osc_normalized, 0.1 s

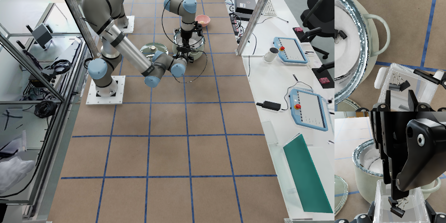R 549 -188 148, 20 87 -46, 97 -22 0, 64. L 549 -168 179, 0 0 -100, 12 -99 0, 28. Camera 429 -1113 1015, 0 48 -88, 100 0 0

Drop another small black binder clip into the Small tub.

[0.000, 0.000, 0.000, 0.000, 0.000, 0.000, 0.45, 0.000, 0.000, 0.000, 0.000, 0.000, 0.000, 0.37]
